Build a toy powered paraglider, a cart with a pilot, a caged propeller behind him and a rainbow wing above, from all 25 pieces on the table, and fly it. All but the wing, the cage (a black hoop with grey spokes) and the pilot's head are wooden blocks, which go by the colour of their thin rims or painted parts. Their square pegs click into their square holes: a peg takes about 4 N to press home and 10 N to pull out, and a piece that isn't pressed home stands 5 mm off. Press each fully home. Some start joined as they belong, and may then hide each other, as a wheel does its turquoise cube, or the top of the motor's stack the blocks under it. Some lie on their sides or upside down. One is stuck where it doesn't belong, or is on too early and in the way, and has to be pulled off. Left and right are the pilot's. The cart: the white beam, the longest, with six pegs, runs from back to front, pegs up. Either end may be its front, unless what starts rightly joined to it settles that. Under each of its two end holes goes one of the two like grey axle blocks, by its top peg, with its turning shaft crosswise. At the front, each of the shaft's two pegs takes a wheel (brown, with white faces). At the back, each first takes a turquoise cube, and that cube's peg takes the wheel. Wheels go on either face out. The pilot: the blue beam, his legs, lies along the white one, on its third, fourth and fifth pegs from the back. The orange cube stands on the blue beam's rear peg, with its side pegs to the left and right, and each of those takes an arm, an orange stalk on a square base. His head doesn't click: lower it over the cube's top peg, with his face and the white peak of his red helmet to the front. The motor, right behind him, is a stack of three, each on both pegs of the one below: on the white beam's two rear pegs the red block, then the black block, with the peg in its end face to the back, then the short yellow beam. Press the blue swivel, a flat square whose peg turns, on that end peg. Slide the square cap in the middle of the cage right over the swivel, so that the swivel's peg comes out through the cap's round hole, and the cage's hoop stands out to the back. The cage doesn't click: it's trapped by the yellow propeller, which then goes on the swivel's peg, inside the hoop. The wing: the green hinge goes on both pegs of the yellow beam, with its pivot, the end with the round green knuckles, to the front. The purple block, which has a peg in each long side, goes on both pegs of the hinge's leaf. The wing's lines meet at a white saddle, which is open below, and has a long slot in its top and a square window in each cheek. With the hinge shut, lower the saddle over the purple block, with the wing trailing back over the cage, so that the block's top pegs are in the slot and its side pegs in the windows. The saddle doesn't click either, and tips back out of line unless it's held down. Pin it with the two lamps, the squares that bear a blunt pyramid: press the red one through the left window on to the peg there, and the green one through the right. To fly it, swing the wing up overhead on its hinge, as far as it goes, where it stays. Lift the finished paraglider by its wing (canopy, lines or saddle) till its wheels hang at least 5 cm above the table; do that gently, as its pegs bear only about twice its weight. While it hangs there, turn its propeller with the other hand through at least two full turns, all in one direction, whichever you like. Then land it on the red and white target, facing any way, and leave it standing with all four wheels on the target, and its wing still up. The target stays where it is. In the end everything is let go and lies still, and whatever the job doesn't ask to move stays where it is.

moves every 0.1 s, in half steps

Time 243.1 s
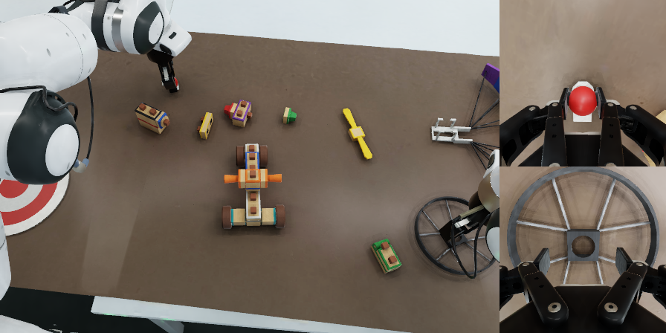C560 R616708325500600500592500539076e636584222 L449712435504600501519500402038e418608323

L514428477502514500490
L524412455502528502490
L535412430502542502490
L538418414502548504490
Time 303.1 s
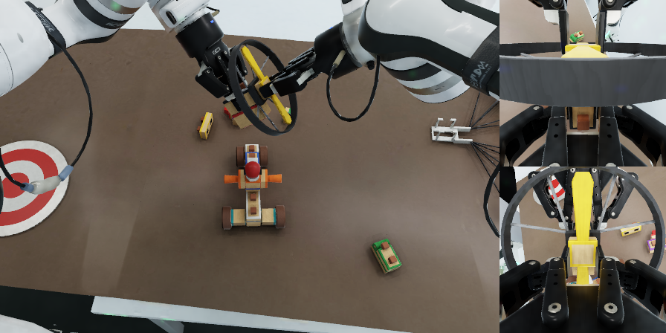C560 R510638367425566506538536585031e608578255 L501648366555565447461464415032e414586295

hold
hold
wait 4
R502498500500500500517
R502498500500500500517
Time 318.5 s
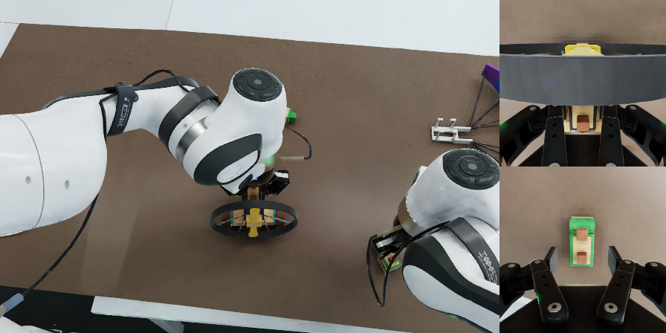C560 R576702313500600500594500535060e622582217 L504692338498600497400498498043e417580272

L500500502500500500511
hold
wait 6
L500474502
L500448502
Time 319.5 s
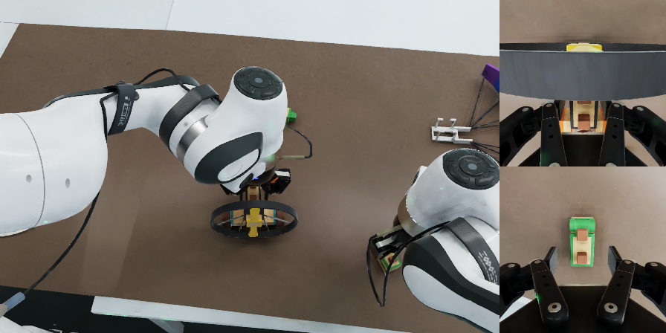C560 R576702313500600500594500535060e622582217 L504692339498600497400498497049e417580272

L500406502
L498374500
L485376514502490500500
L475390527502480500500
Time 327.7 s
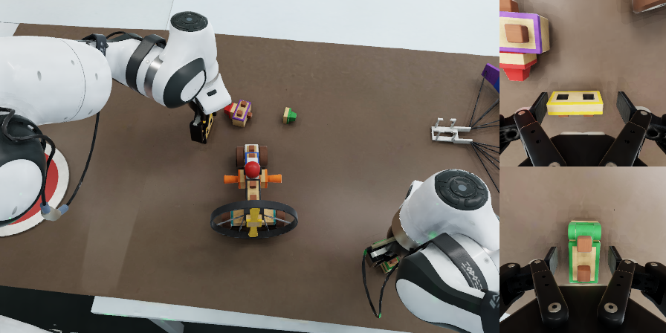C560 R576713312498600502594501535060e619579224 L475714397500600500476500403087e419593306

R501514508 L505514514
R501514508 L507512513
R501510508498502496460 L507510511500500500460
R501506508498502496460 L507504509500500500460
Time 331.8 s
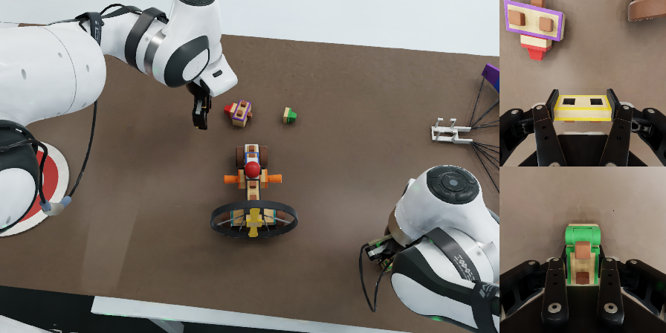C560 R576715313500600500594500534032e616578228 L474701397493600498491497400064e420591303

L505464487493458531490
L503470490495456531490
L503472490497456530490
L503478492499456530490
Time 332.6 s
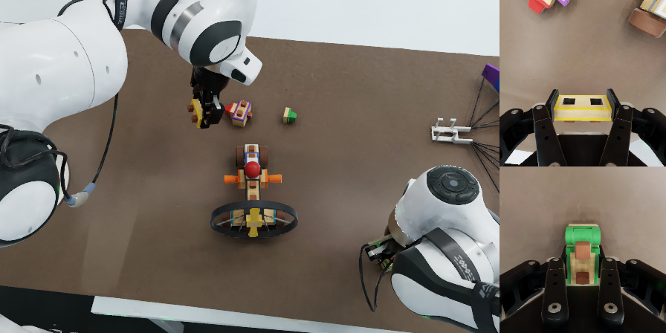C560 R576715313500600500594500534032e616578228 L472689389469594488538501408064e426593303

L505480485505454528490
L503480486505454528490
L502480484505454526490
L504480481507454525490
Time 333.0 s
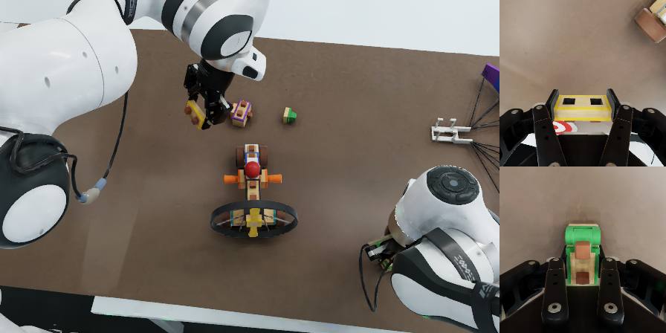C560 R576715313500600500594500534032e616578228 L471686386462591484557509418064e428594303

L504482481506452523490
L504482480506452523490
L504482478506452521490
L508482475506450519490
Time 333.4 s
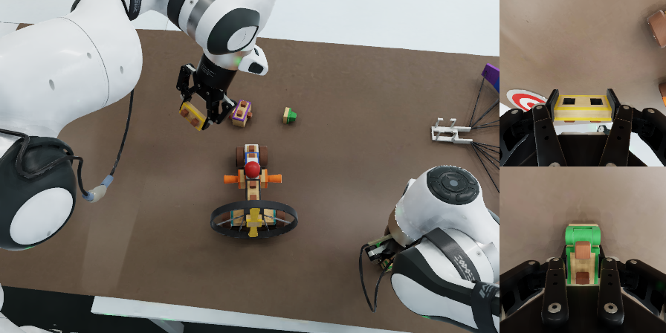C560 R576715313500600500594500534032e616578228 L470681382457588479575522438064e430595303

L509482473504450518490
L513482469503448514490
L515482466501448512490
R498476500 L516482464501448510490
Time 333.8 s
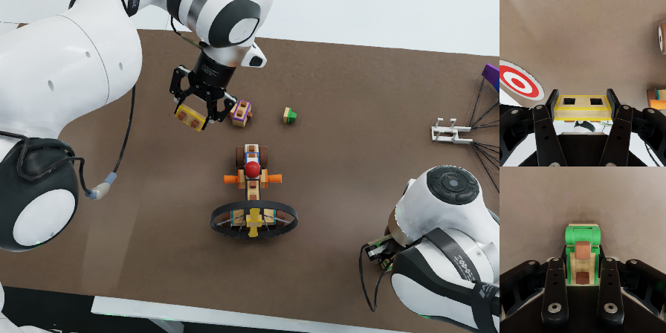C560 R576715313500600500594500534032e616578228 L469678378456586473585531458064e430595303

R496452502 L516480464501446510490
R485426510499508508490 L516482464499450508490
R471404515497514514490 L515480464499452506490
R467404511498516518490 L515482468496462504490
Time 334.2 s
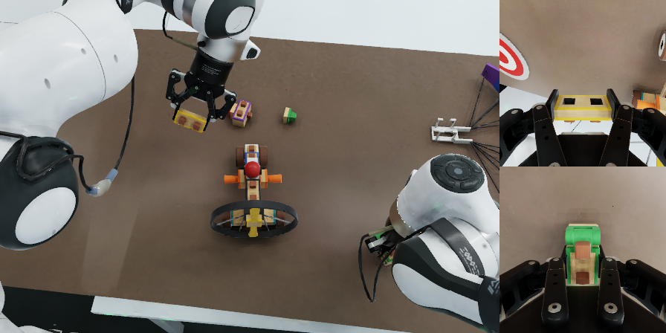C560 R575709315499600500595501532032e618579225 L469675374460585465592536483064e430595303

R457406512494520523490 L513480469496464502490
R447408513491524527490 L515478464496464502490
R445418512489524527490 L513478467496464502490
R437418516487524527490 L513476465494464501490
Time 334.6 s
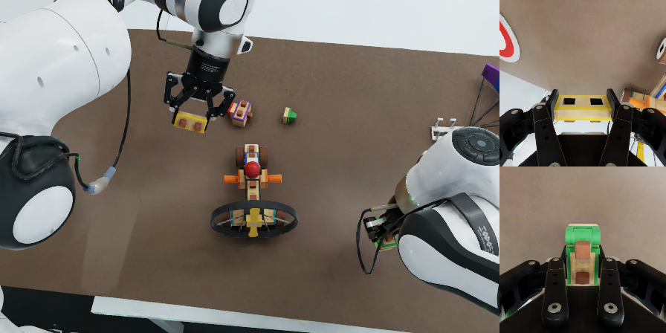C560 R569696319488599500597512519032e621580221 L469672371466585459592539502064e429594303

R434418519485524530490 L510478463492462501490
R436424519485522528490 L510480463492464501490
R434424521485524528490 L510480463492464501490
R430424525483524528490 L510480459492462499490
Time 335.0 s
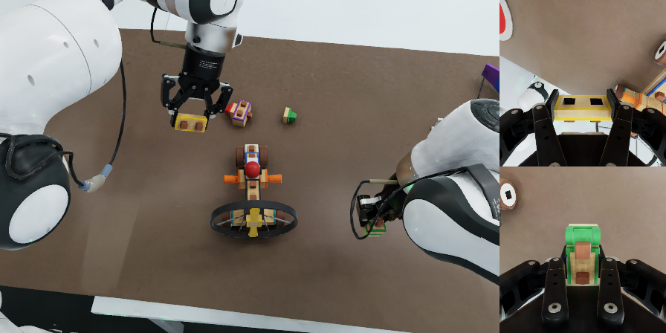C560 R561686323476597499597524506032e622580222 L470670368472584453590540519064e427593302

R432432523483522526490 L508480459490464499490
R428434527481522526490 L506480457490464499490
R425436532477522528490 L506478457488462499490
R427442533477520526490 L508480459488464497490
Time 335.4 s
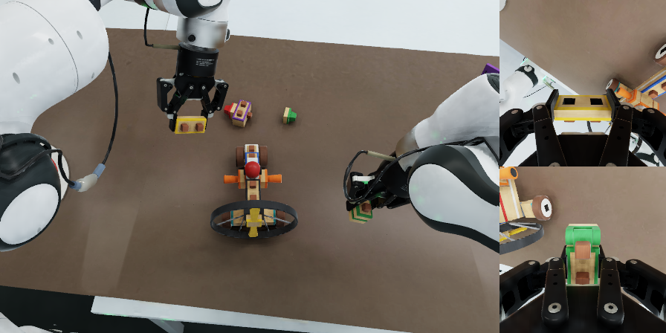C560 R552676327464593497593536493032e622580224 L470667365481583448584542535064e425592301

R425442536477520526490 L508478459486464497490
R422440540474522525490 L508478459486462497490
R425444536476520524490 L508478459486466497490
R421440538476520524490 L510478459483464496490
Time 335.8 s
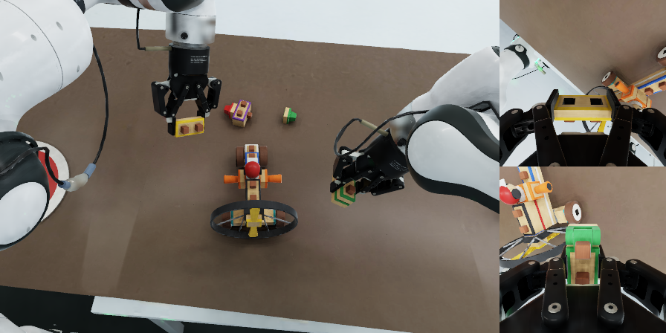C560 R543668332453588495587545479032e621579229 L470665361490581442576543548064e423590299

R419440538475520527490 L512476457483464496490
R423442536474516525490 L512476459483466496490
R421442538474516525490 L512476459481466496490
R418442540472518525490 L512474459480464496490
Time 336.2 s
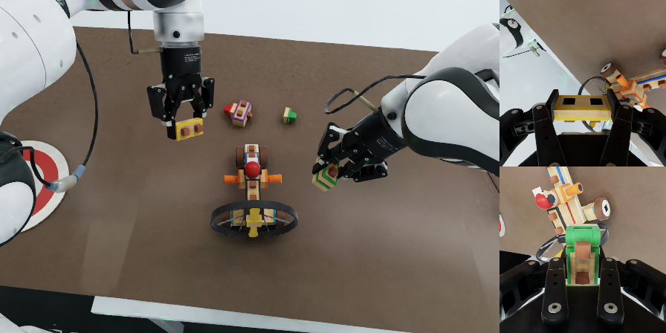C560 R534660336443582493578551465032e618578234 L471662358501578437567546559064e420588297

R421446538474516525490 L512474461481466496490
R418446540474516525490 L512474463480466496490
R416444541473516527490 L516472460477466494490
R420446540474514525490 L516472462477468494490
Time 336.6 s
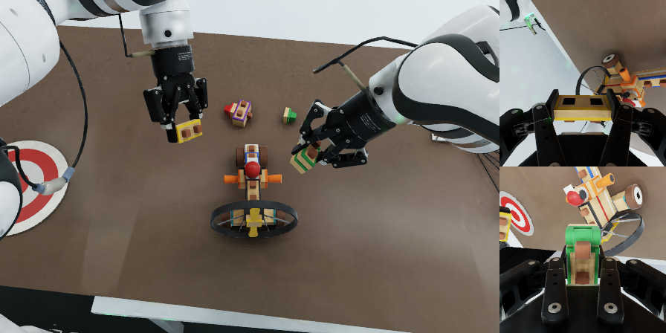C560 R524652341433574491568555452032e615577240 L471660354513573433555551566064e417587295

R416446541472514525490 L516472464477468494490
R412446541470514525490 L518470464475468494490
R415452539472512523490 L519470466475470494490
R412454541472512525490 L521468466473470495490
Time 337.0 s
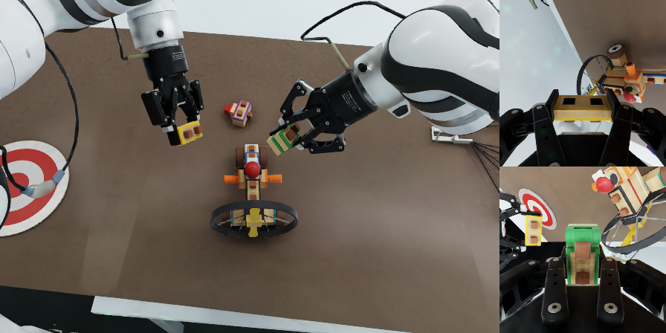C560 R513645345425566489557555439032e611577246 L473657351524567430545557569064e415586293

R408456541470512525490 L523466468473470495490
R411458537472510525490 L523468470473472495490
R415468533476508521490 L525466473475474494490
R420478528480504518490 L526466477475478492490
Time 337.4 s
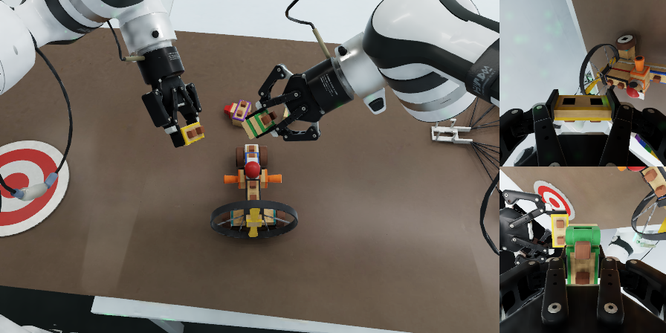C560 R502641349419557487548553429032e606578252 L475654349534560427535564569064e413585292

R428484523483502516490 L526466479479482492490
R438486518487502513490 L524470483481484494490
R447488515489500511490 L521472486483488494490
R455490513493500509490 L523472488487492493490
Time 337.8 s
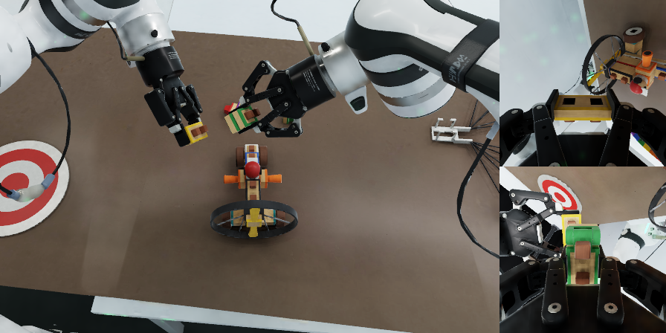C560 R496640351416553486544550426032e603579256 L477652347540555426530568567064e413584292

R461494510495500509490 L525472489489496493490
R463496508497498506490 L527472491491496493490
R462500506497498506490 L527472493493498495490
R461500508497500506490 L529472493493498495490
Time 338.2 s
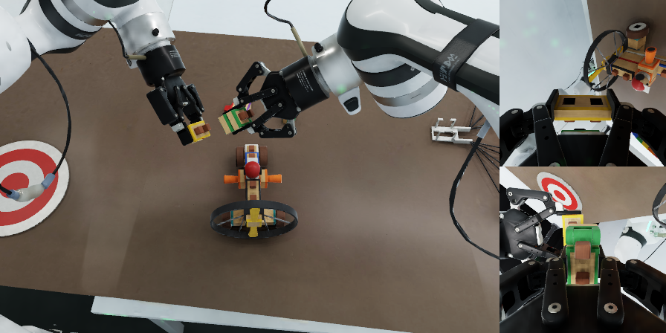C560 R493641350416552485544550425032e601579257 L479651347542553426529569566064e413584292

R463500508497500506490 L532472495493500495490
R467500511499500506490 L530474495495500494490
R471498513499500506490 L526476495495502494490
R475494515499500506490 L522478498495502494490
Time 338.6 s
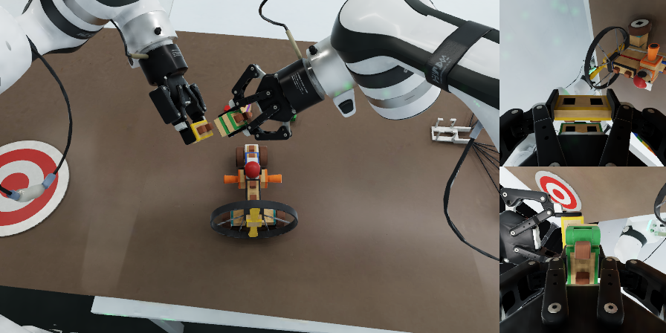C560 R492642350416552484544549425032e601579257 L480650347542553426528570566064e413584291

R477494514501502506490 L520480498495502494490
R477492512501502506490 L520480496495502494490
R477494512501500506490 L520480496495502494490
R481496510 L516484498
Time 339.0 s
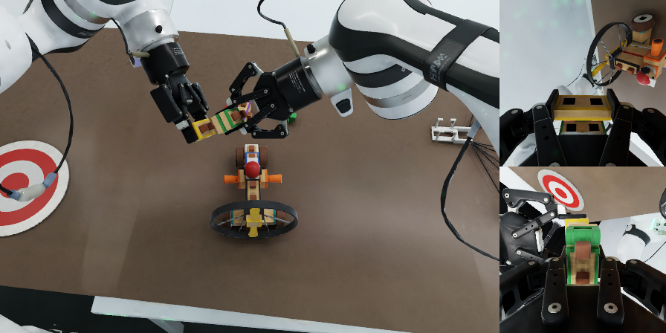C560 R490641351415551485543549425032e600579258 L481648346543551426530570565064e413584291

R487500509 L510492501
R495502507 L506498503
L502504504
L502506504
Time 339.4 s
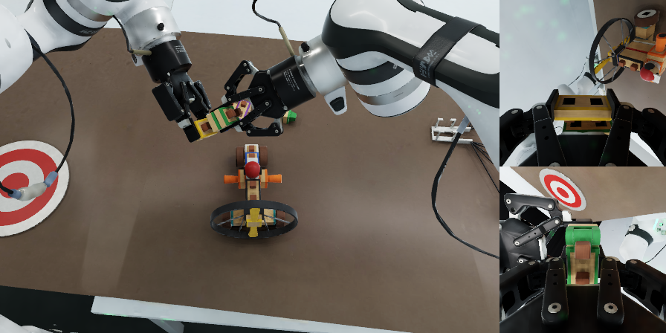C560 R488641352415550485543550424032e598580259 L482647346543551425531570565064e413584292

R506496497 L500506504
R506496495 L500504504
R504496496
R503496494
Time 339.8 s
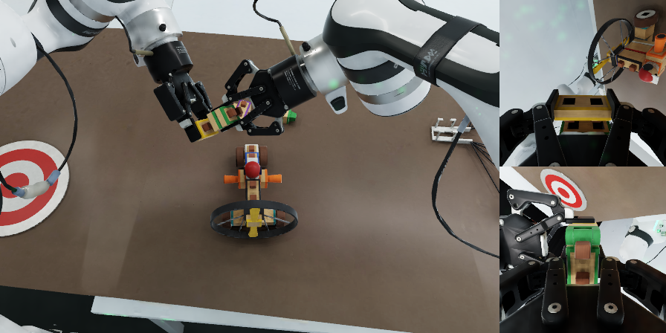C560 R489641352415550485543551425032e598580259 L483648347543550425531570564064e413585293

R503496494
R503496494
R503496494
R503496494
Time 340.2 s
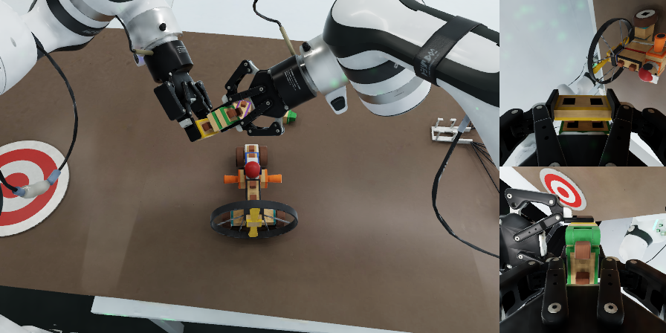C560 R489641352415550485543550425032e599580259 L483648347543550425531570564064e414585293

R502498496
R502498496
R502498496
R502498496
R502498496
hold
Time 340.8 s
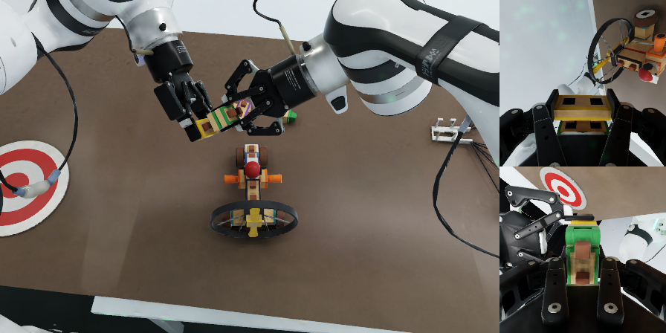C560 R489641352415550484543551425032e599580259 L483648347543550425531570564064e414585293

R502502498
R502504498
R502504498
R502504498 L504498500500498498490
L508498501500496498490
L508498501
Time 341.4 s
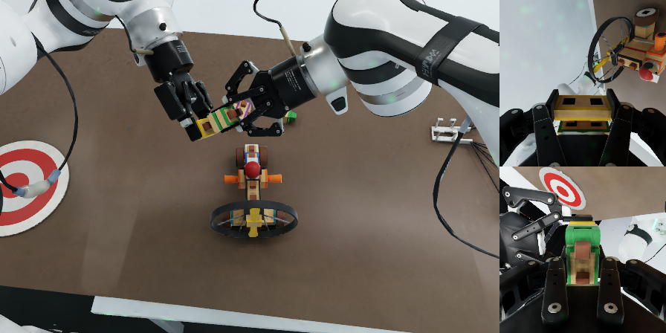C560 R489641351415550484543550425032e599580259 L483647347543550425531570564064e413585293

L506498501
L506500501
L506500501
L506500501
L506500501
L506500501
L506500501
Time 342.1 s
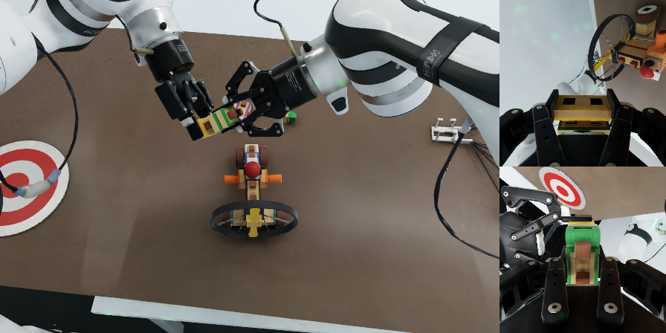C560 R489641351415550484543550425032e599580259 L484647347544549425531570564064e413585293

L504502502
L504500500
L504500498
L504500498
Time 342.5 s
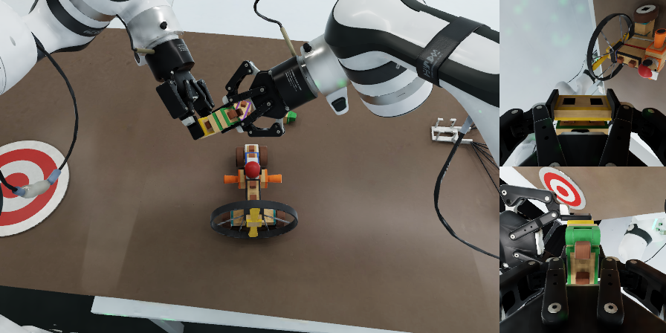C560 R489641351415550484543550425032e599580259 L484647347544550425530570565064e414585293

L504500498
L504498498
L504498498
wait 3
L502498500
hold
L502498500
L504498500
L504498500
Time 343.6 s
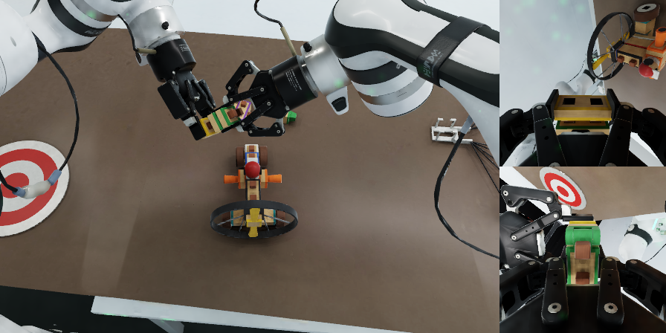C560 R489641351415550485543550425032e599580259 L485647347544550425530570565064e414585293

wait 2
L498498502
L502496502
L504494502
L506494503
L508492503
L508492503
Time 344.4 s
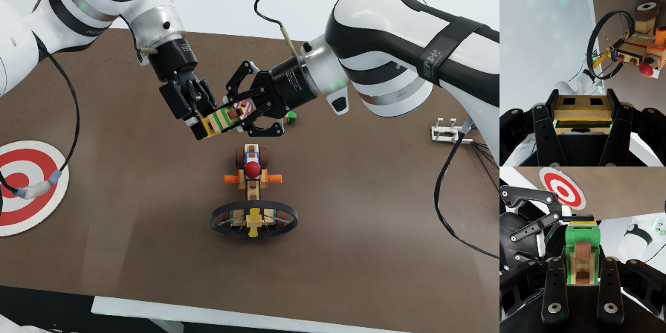C560 R489641351415550484543550425032e599580259 L485647347544550426530570565064e414585292

L508492503
L508492503
L508494503
L506494503
L504496504
L504498502
L504498502
L504498502
R494508497 L514492503
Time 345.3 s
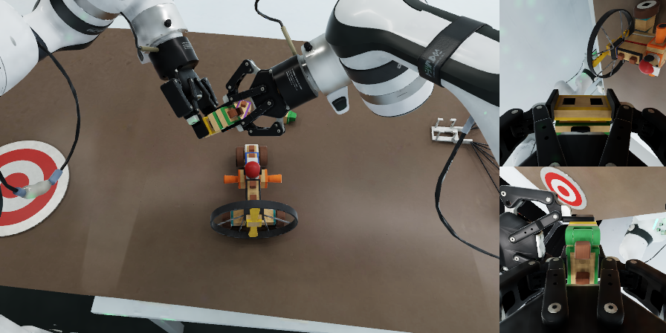C560 R489640351415550485543551425032e599580259 L486646347544550426530570565064e414585292

R487512495 L522486502500500498490
R483516492 L532482503
R477522488 L540478502502500498490
R470526485496498498490 L546474501
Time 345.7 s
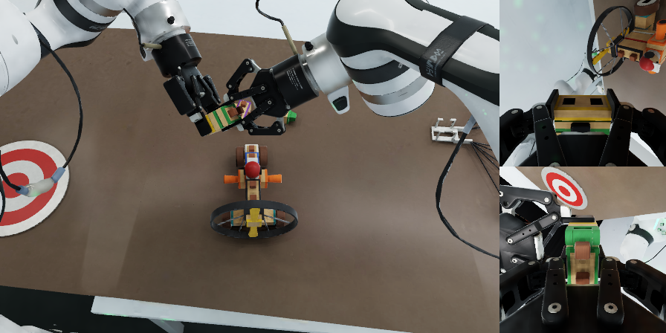C560 R489640352414549485542551425032e599580259 L487645348544551426529570565064e414585293

R466532483 L552472501504498498490
R464532482 L550472501
R462534480 L548474499
R460536480496496496490 L546476497
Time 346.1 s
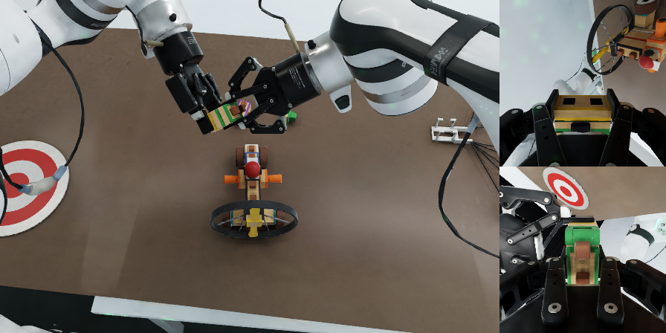C560 R490639352414549486542551425032e600580258 L488644348544551426529570566064e414585293

R460536480496496496490 L546478497
R460536480496496496490 L546478497
R460536480496496496490 L546478497
R470528485 L536484496
R481522490496498498490 L528490497502500496490
R487516493 L522494496
R491512495 L518496496
R491512495 L512500495
R491512495 L508504495500500496490
R491512495 L502506496
R491512495 L497510494
R491512495 L493514495
R491512495 L489514495
R491512495 L489514495
R491512495 L489514495
R492510497 L491512495
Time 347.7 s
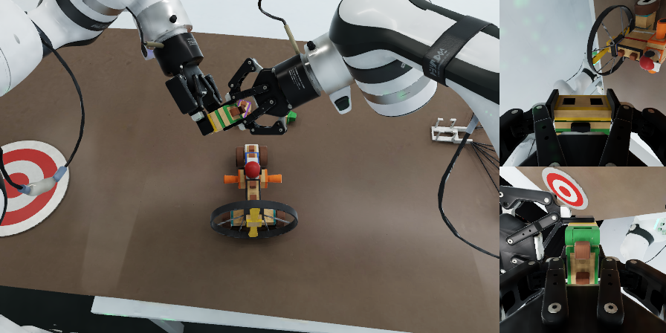C560 R490640352414549485542551425032e600580258 L488644348544551426529570565064e414585293

R494508497 L492512497
R494508497 L492510497
R494508499 L492510497
R494506499 L492508499
R494504501 L492506499
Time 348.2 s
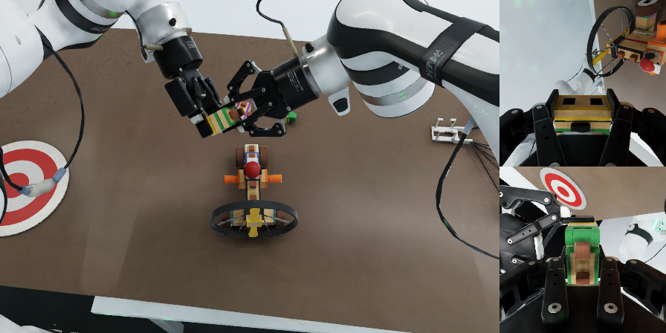C560 R489641351414550485542550425032e599580259 L488645347544550425530570565064e414585293

R496500500 L494502501
R498496502 L496498500
R498494502 L496496502
R498494502 L496496500
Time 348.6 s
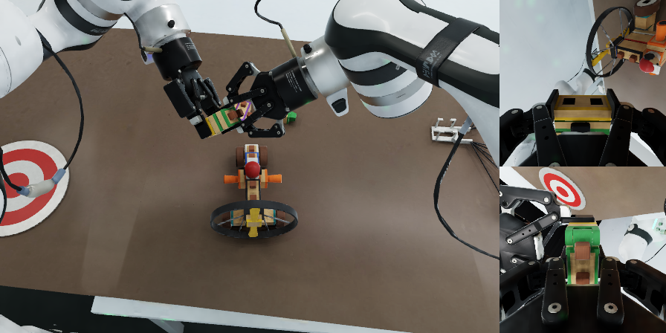C560 R489641351415550484543550425032e599580259 L487646347544550426531570565064e414585293

R500494502 L498496500
hold
hold
hold
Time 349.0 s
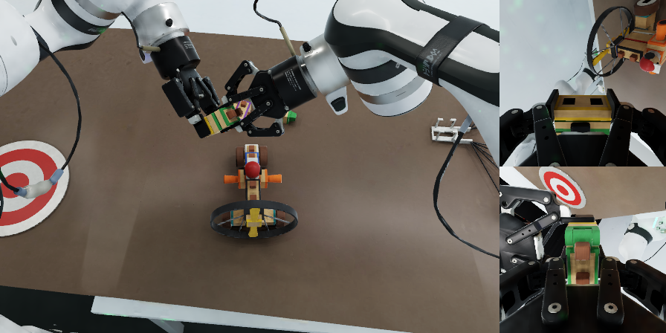C560 R489641351415549484543550425032e599580259 L487645347545550426530569565064e414585292

hold
R502502502
R502502502
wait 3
L500502500498500502517
L500502500498500502517
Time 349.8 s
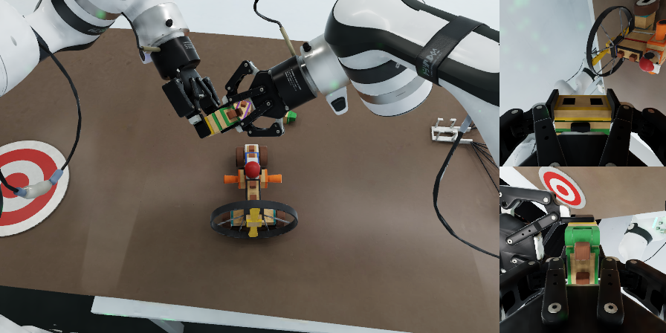C560 R489641351415549484543550425032e599580259 L487646347545550426530569566066e414585292

L500502500498500502517
L498502500498500502512
R502496502 L496502496
R502492502 L496502496
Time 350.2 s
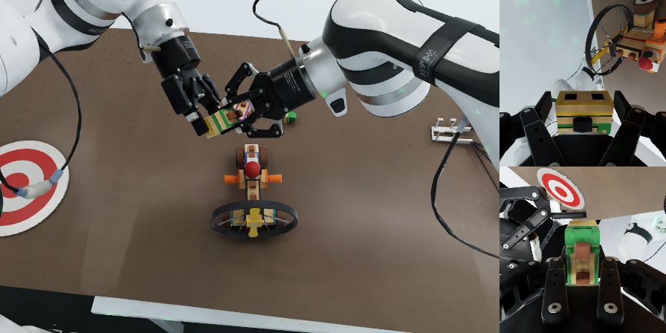C560 R489642351415550484543548424032e598580260 L487646348546550427530569566080e414585292

R504490502 L496502496
R502490502 L496502496
R502492500 L496502496
R502492500 L496502496
R504496498 L496502496
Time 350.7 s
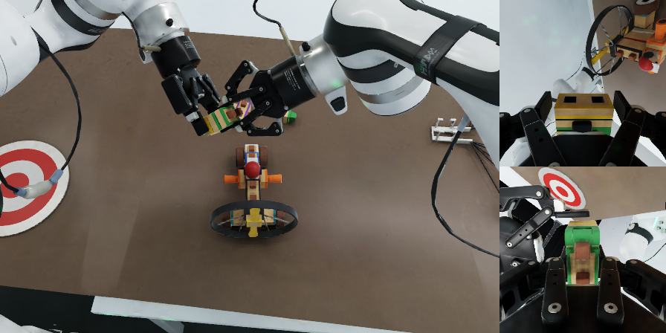C560 R488641352415550484543549424032e598580260 L487645348545550426530569566080e414585292

R504496498 L485490516
R504498496 L475480535
R504498496 L464468558502500500500
R504500496 L453462577506500497500
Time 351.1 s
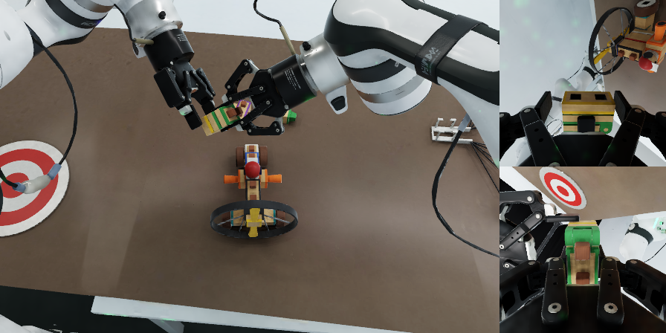C560 R489641352415549484543550425032e598580260 L485643349546550426530570565080e413585293

R504500496 L463472570
R511510489507498493490 L458502565513500493500
R518516480515494484490 L452532559520500484500
R518518480515494484490 L456540547520502484500
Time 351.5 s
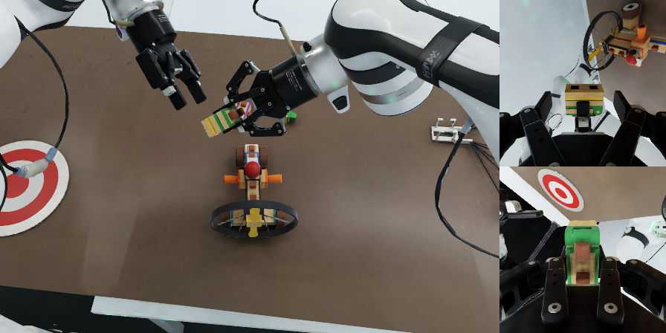C560 R490641351416553484546551427032e599580259 L477640358550551430531565570080e412586296

R520518476518492480490 L450558539524498483500
R522522476520490476490 L447574529528498481500
R520522478519490474490 L452574519528498483500
R520524476521488472490 L448576507532496481500
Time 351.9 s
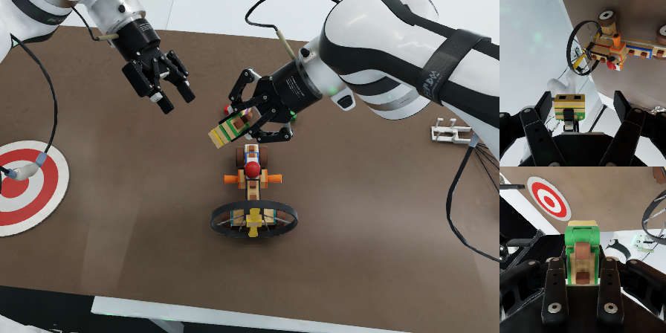C560 R493644348423563485556553436032e601579256 L471649364556553437535554576080e410586296

R522528476523486468490 L446576499536496480500
R518524480517490474490 L453560495531498485500
R518526480517488470490 L459550490525498489500
R522530478521486468490 L465544491523500492500
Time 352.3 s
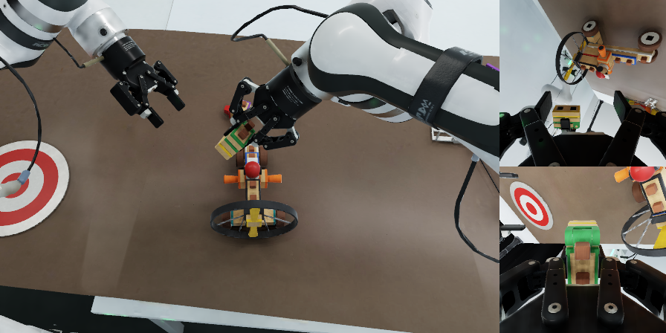C560 R496647345434574486569551448032e602579254 L465658364563555445536543583080e407584291

R524536477522482462490 L475534494520500496500
R522536476524480459490 L481522494514502499500
R522538478522478460490 L487512495510502499500
R520538480520478460490 L490508497510504501500
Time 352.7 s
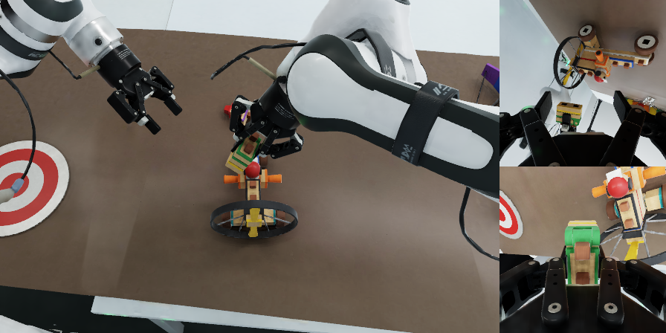C560 R499653342451587490583542465032e601578253 L464661364564555447536539584080e406583289

R520538482518476458490 L490506501510502501500
R520540484518476458490 L490506501510502501500
R515540488516476456490 L492504499508502501500
R512542495514476456490 L494502497
